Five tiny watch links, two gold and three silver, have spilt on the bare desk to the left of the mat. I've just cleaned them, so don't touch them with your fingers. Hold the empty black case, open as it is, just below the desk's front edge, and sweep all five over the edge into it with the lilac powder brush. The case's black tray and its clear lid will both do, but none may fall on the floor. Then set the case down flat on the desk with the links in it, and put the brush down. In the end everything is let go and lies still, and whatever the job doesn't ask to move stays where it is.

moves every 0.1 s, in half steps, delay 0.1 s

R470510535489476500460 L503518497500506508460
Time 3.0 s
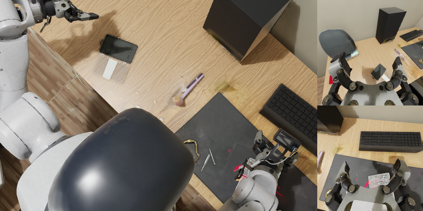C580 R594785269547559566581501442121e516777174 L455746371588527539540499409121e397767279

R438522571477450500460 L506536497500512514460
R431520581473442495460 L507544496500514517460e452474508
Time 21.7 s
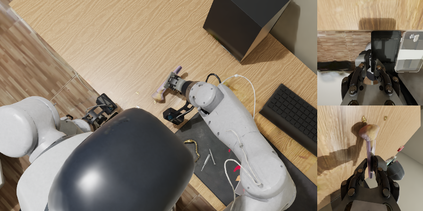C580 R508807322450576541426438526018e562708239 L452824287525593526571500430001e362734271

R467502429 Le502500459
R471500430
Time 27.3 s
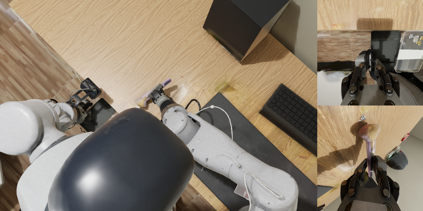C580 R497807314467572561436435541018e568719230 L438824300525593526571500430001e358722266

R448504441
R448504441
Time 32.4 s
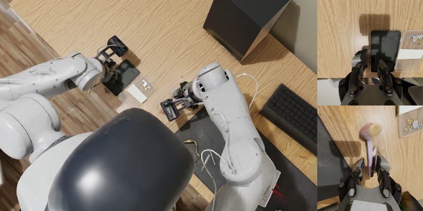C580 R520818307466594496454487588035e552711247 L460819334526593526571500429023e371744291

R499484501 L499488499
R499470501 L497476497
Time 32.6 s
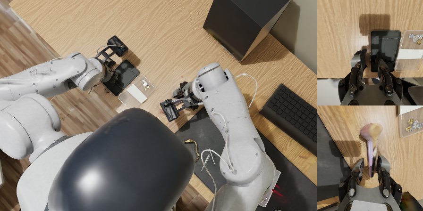C580 R520818307466594495454488588037e552711247 L460819334526593526571500429024e371744291

R504452504 L494458494
R508442503e503446497 L493446493
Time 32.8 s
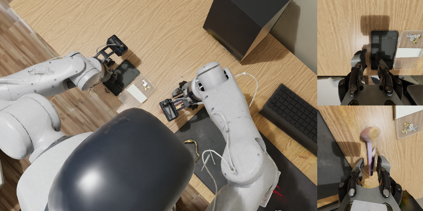C580 R519815307466594495454488588037e552708247 L460815334526593526571500430024e370743291

R510438504e501442496 L493442493
R511438503 L492442494
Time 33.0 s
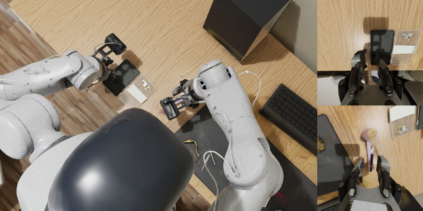C580 R520809307465594495455487588037e553703246 L459810333526593526571500430024e369741291

R506462503 L494466497
R504486504 L500490500
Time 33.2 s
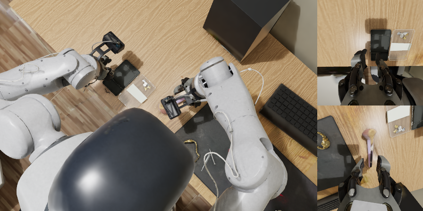C580 R521803307466594495454488588037e553699246 L459804332526593526571500429024e368739291

hold
hold
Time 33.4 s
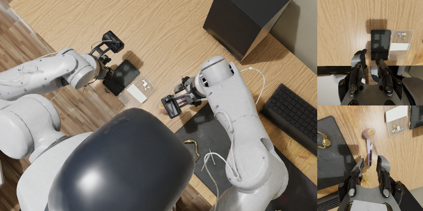C580 R521803307466594496454487588037e553698245 L458804332526593526571500430024e367738291

hold
hold
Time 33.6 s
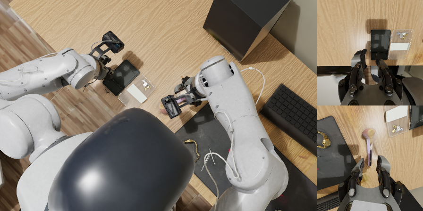C580 R521803307466594496454487588037e553698245 L458804332526593526571500430024e367738291

hold
hold
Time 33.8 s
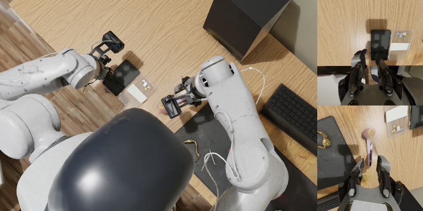C580 R521803307466594496454488588037e553698245 L459804332526593526571500429024e367738291

hold
hold
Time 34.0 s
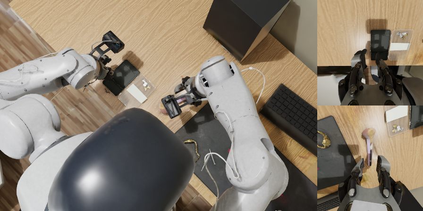C580 R521803307466594496454488588037e553698245 L459804332526593526571500429024e367738291

hold
hold
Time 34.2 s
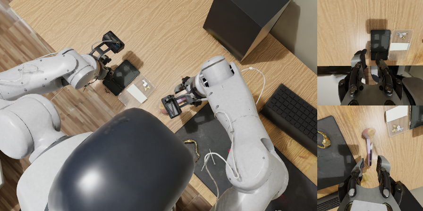C580 R521803307466594496454488588037e553698245 L459804332526593526571500429024e368738291

hold
hold
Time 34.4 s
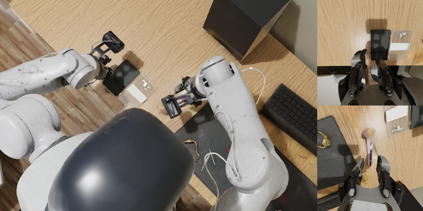C580 R521803307466594496454488588037e553698245 L459804332526593526571500429024e368738291

hold
hold
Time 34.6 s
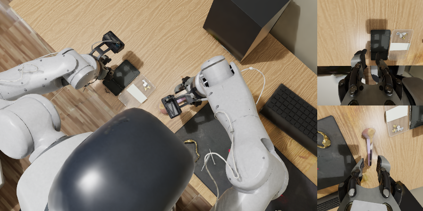C580 R521803307466594496454488588037e553698245 L459804332526593526571500429024e368738291

done
